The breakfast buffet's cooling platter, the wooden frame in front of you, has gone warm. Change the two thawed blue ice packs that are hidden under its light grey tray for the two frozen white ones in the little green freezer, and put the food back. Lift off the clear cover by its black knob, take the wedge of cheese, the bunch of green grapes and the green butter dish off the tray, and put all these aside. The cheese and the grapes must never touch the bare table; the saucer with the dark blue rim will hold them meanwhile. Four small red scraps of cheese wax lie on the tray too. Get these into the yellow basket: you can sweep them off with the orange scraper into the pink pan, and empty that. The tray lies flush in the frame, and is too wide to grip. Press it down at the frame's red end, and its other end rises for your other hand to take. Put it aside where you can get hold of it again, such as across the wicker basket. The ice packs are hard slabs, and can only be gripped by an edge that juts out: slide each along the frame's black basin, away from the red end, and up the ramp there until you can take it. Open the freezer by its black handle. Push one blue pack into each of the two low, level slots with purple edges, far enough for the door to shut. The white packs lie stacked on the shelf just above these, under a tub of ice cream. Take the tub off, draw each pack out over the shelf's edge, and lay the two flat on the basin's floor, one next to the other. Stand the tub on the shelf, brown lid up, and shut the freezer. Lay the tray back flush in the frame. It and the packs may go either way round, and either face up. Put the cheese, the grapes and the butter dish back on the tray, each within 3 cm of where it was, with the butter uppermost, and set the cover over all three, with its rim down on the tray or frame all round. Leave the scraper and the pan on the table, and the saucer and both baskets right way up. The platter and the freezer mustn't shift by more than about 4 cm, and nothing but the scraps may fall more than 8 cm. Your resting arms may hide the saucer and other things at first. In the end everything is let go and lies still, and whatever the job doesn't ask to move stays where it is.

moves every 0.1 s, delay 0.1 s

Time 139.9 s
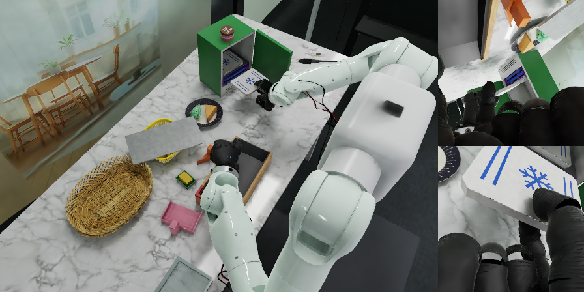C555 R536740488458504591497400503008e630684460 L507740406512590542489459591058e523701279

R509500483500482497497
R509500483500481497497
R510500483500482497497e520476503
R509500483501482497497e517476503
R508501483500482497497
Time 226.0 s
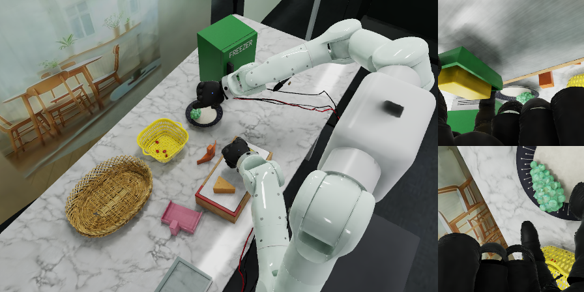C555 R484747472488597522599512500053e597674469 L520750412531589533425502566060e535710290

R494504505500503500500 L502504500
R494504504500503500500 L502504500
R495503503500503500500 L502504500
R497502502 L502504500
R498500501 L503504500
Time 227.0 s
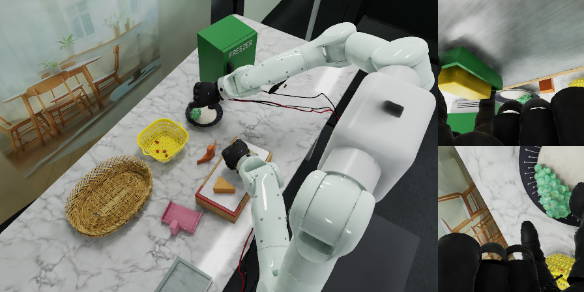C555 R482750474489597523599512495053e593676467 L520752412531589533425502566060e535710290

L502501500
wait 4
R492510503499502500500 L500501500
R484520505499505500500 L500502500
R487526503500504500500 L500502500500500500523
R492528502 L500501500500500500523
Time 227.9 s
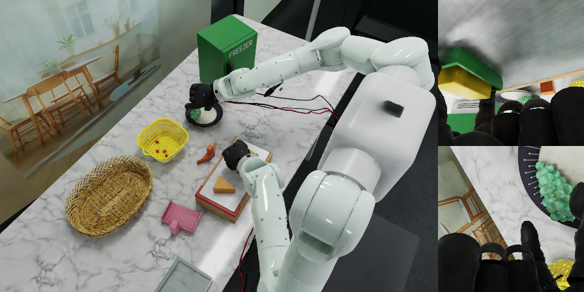C555 R477754475490597523599513491053e589679465 L520752412532589533425502566061e535710290

R498523503 L500500500500500500512
R501516501
R502508500500500499460 L500485499
R502504499500500499460 L499470498
R501501500500500500486 L496461498
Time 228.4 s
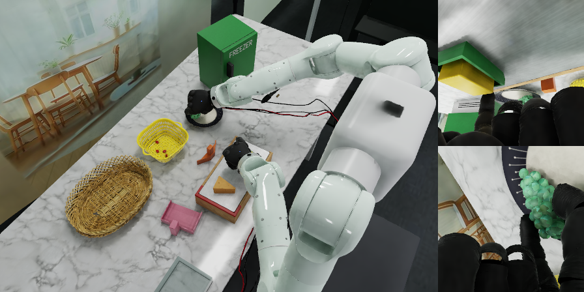C555 R476762476490597523599512490032e585682461 L521749412532589533425503566076e535710289

R501501500500500500487 L495475500
R501501500500500500487 L488484490
L481486478501499500500
L477485474501498500500
L477489473501498500496
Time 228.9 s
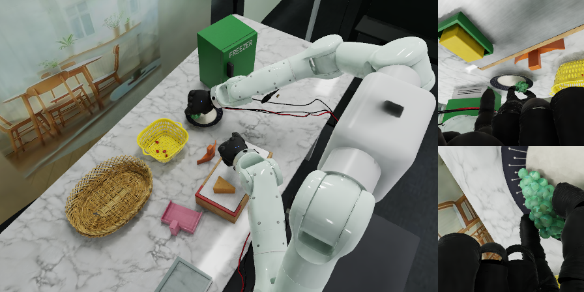C555 R476762476490597523599512490032e585682461 L516738407532588535425502566076e532707284

L476492471501498500500
L475494469
L484497481500499500500
R501489500 L485497481
R501476500 L482496475501499499500
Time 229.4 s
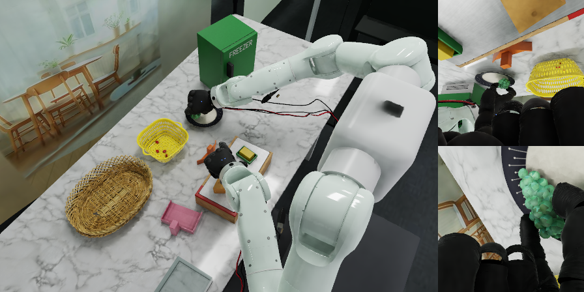C555 R476761476491597523599512490032e585682461 L506734395533587537424501564075e530698272

R498467500 L476496468501498500500
R496476500 L485499479
R496477500 L487500479
R498472501 L484497474501499499500
R497465502 L479498467
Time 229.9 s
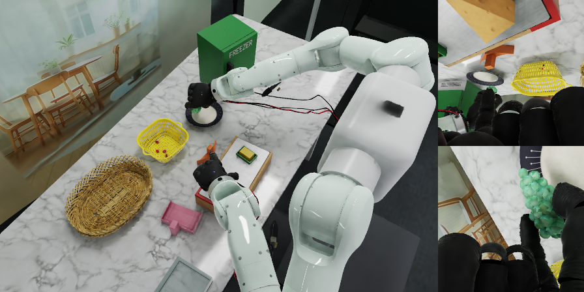C555 R477751476491597523599511490032e588678465 L498733383533586540422501563075e529689262

R497476501 L487500478
R497489500 L488502477499498500494
R498497500 L486501471501498499494
R499497501 L482502465
R499497501 L489503477
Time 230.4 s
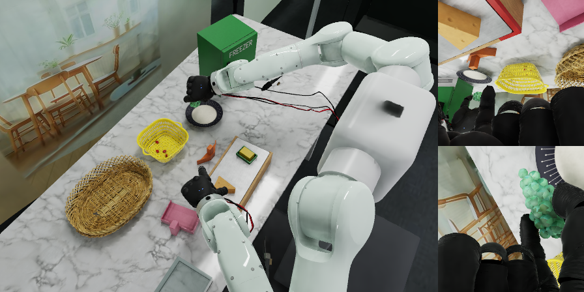C555 R477744476491597523599512490032e590675467 L491732370533584542421500561068e530677254

R499497501 L490503477500498500500
R498498501 L488502471
R498498501 L484504463500498499500e516483489
R499498501 L490503476
R498498500 L490503476499498500495
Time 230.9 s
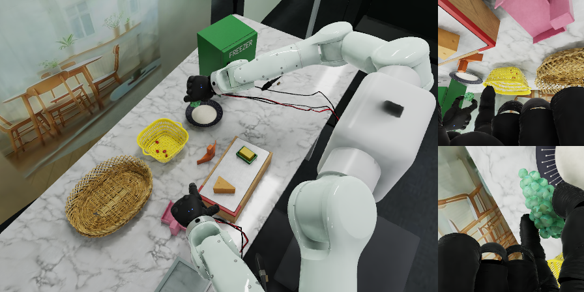C555 R477744476491597523599512490032e590675467 L485732357533584544420500560068e536669249

R498498500 L488502471501498499495
R498498500 L484503464501497499500
R498498500 L489503477
R498498500 L490503477
R499498500 L489502471501499499500
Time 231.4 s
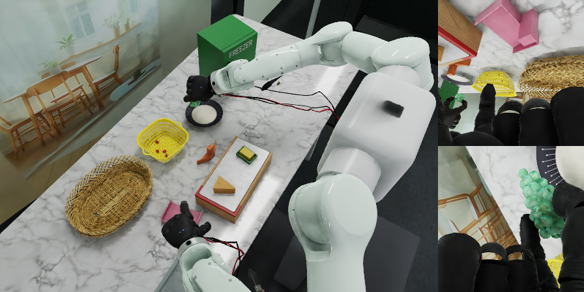C555 R476744476491597523599512490032e590675467 L480733345533583545419500558063e542666247

L485504464501497499500
L490503477
L492504477
L491504471501499499500
L487506463e510503501
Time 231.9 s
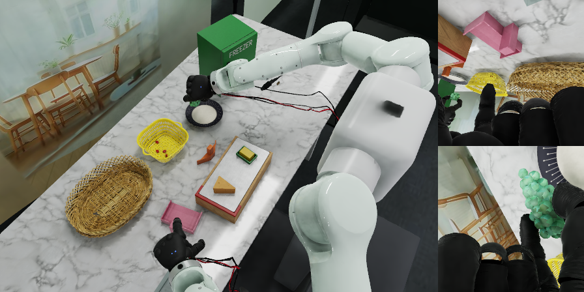C555 R476743476490597523599512490032e590675467 L476735332533582548418500557063e546665246

L491503477e508504501
L491503477500497500493
L491504471501498500493
L489507463
L493505477
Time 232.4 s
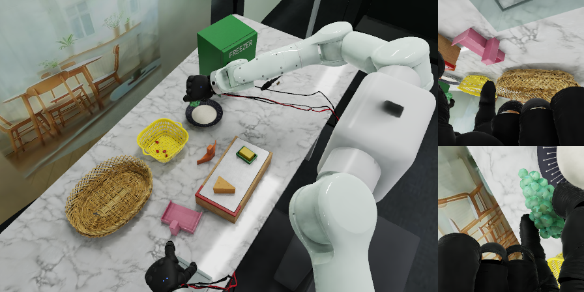C555 R476743476490597523599512490032e590675467 L472737317533580550417500555056e549665246

L494505477501498500500
L494505470
L491508465500498499500
L492504478
L494503483500499500500
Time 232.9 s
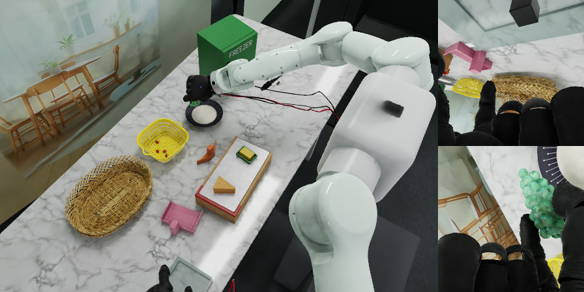C555 R476743476490597523599512490032e590675467 L469740303533579551415500553056e548665246

L495503483e491493498
L494503483501499500500e489491497
L498505486
L499504488
L498502492
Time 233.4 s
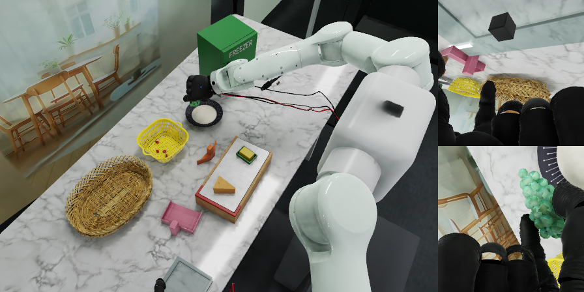C555 R476743476490597523599512490032e590675467 L467741295532579553415500552056e545664246

L496501494e492492498
L497501494500499500500e490491498
L499503492
L500503492
L499501496
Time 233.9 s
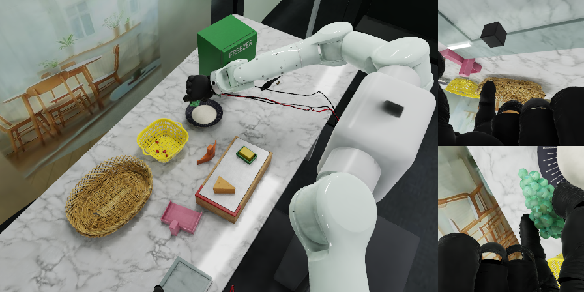C555 R476743476490597523599512490032e590675467 L466742292532578553414500551056e543662246

hold
hold
hold
hold
hold
hold
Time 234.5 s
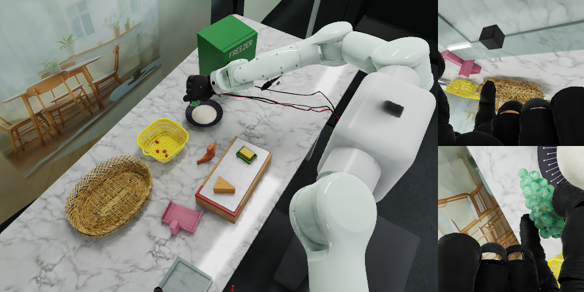C555 R476743476490597523599512490032e590675467 L466742291532579553414500551056e542662246

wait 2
R507498487500494500490 L498508504
R514495474500489500490 L497515508500501500500
R517496470500488500490 L497517510
R517496468500487500490 L497517508e481500503
R518496467500486499490 L498518505e480499503
R517496469500487499490 L501519503
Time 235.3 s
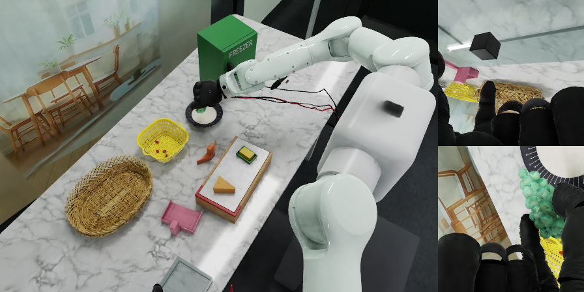C555 R483740464486597521599512508032e597672470 L465749295532578553414499552056e537664247

R516495470500487500490 L501514501
R517495469500487500490 L499508501
R517496470500488500490 L499505500
R516496469500487500490 L500503500500501500460e491495501
R517496468500486500490 L500501500500501500460e490492500
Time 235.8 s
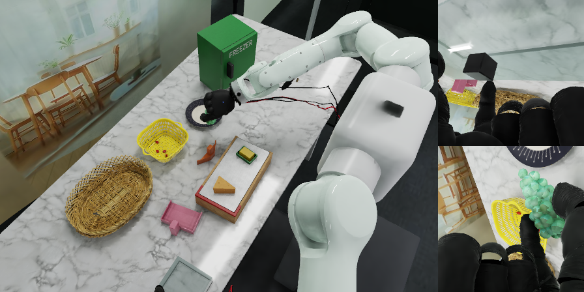C555 R491737448482597518594512531032e604669472 L465754295532578553415500552043e533666248

R515496472500488500490 L501501499499500500473
R515497472500487499490 L502502498499500500485
R516497469500485500490 L502502499500500500485
R513497475500488500490e507501500 L502502499500500499485
R513499474499490499490 L502502499e494494500
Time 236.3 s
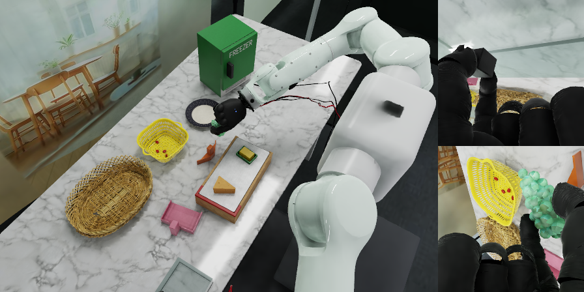C555 R498735434478597513584512553032e608667473 L464754295532578553415499553019e531664248

R513498469499489500490 L502502499e493493500
R515499465500488500490 L502502499
R511501479500493500490 L502502499
R510501478499492500490 L502492498
R512502471500489499490 L502481498
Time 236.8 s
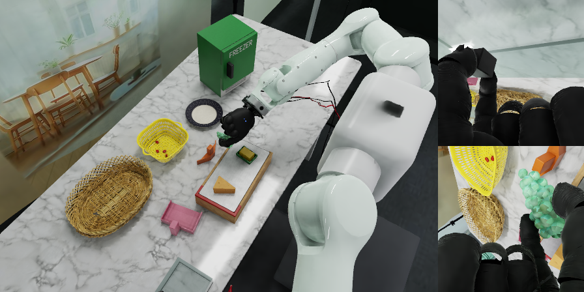C555 R504734421476597509574512566032e609668473 L464754295533578553415500553019e529662248

R514502465500487499490 L501475500
R512502464499486500490 L502474501
R513503464499486500490 L502474500
R512503468500488500490 L501475499
R508510477500492500490 L501486499e521507498
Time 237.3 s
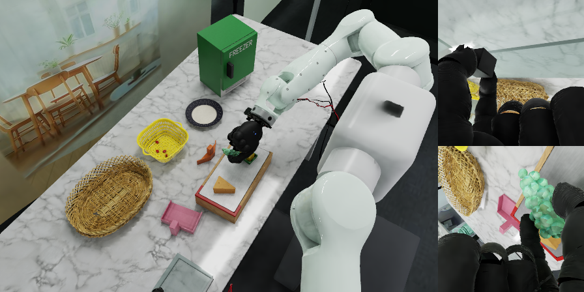C555 R510735405475597504558512581032e606669472 L465742295533579552415500553019e534656246

R505516485499495500490 L500495500e517513500
R505519490499497499490 L497497502
R504516492500497499490 L498498502
R503510494
R502508496e501507497
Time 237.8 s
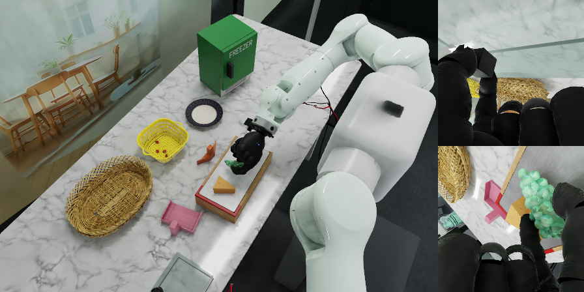C555 R512741399474597502551512585032e604672471 L465740295533579552415500553019e539658245

R501509498
R501509498 Le506505500
R500508499 Le506505500
R501509498
R501508498
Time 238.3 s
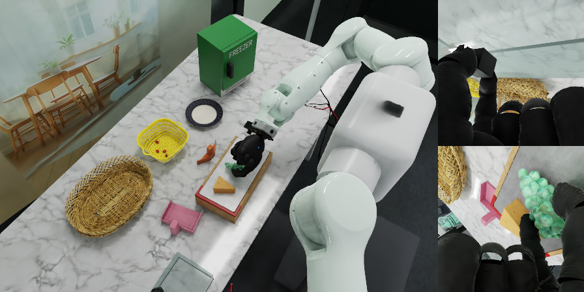C555 R512744399474597502551512585032e604674470 L465740295533578553415500553019e540659245

R501507498
R501504498
R502502498
R501501498
R501502498
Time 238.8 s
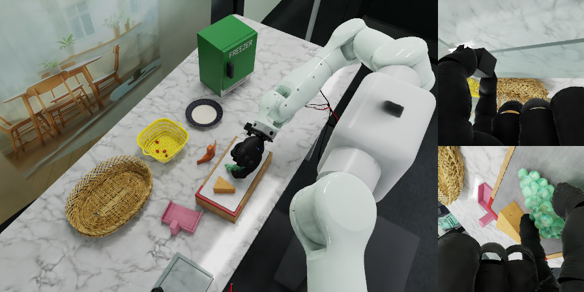C555 R512746399475597502551512585032e603675470 L465740295533578553415500553019e540660245

R501502498
R501501498
R501501498
R501502498
R501501498
R501501498
R501502498
R501501498
R501501498
R501502498
R501502499
R501501498
R501501498
R501501498
R501501498
R501501498
R501501499
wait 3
R501501499500500500517
R501501500500500500517
R500500500500500500509
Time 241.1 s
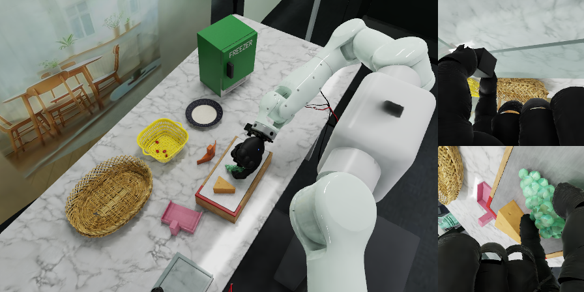C555 R513746398475597501551512585036e603675470 L465740295533578553415500553019e540660245

hold
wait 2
R500485501
R500470502
R498461503
R500470515499503500500 L500495515
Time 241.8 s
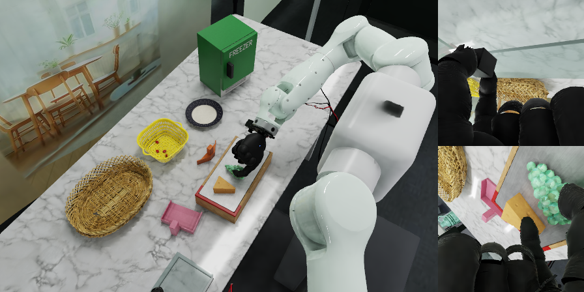C555 R513740398476597501551512585041e605672471 L465740295533578553415500553019e540660245

R503479528499506498500 L499491529
R504486533499507498500 L500489534
R504490533499507498500 L501491533e507506501
R506496536499507497500 L501490534e507510501
R505498538499507498500 L499487535
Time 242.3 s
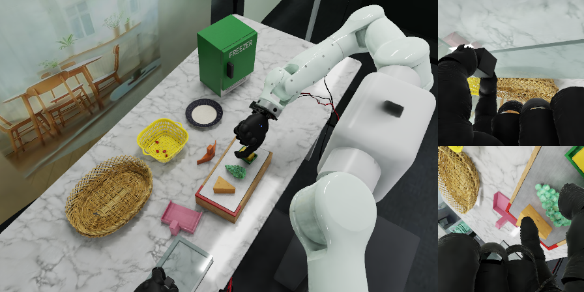C555 R516731411480598500559512580041e613665473 L465736308533579552415501553019e541660245

R505499539499508498500 L501488535
R506499539499508497500 L504490535
R506498538499508497500 L506491535500500500490e501507502
R505498539499508497500 L508491535e502509502
R506498539498508497500 L509490535
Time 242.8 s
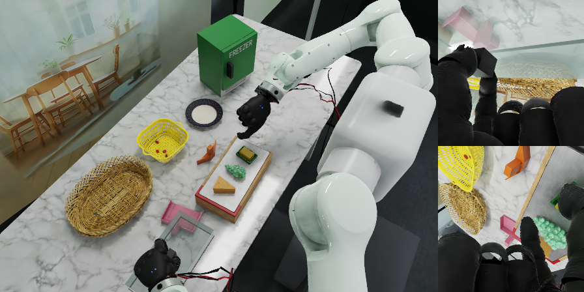C555 R519731429485599499569511571041e622660474 L466732325532579552414501552019e541662246

R506498539499508498500 L510491534
R506499540499508498500 L513493534
R506499539499508497500 L515493534
R506498539499508497500 L517493533
R506497539499508497500 L518494532
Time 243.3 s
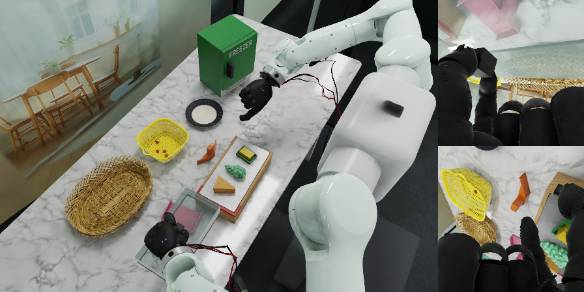C555 R523731447490600497579509561041e628656473 L471728342532579553414500551019e540664247

R506498540499508497500 L519494532
R506498539499508497500 L519495531e494508503
R503498524499505499500 L519495532e493509504
R500498510 L519494533501500500490
R499499502 L519494532
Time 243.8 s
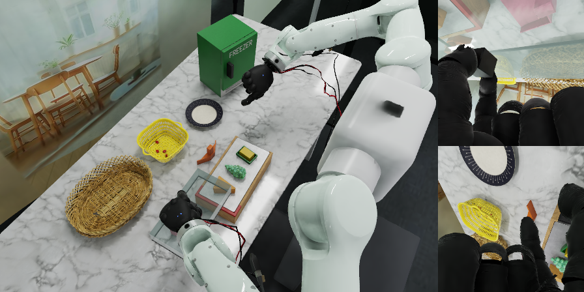C555 R525731462494600496585507552041e630654473 L480725357532579553414501551019e536667248

R500499502 L520494531
L521495532
L521495531
L522497530
L522497530
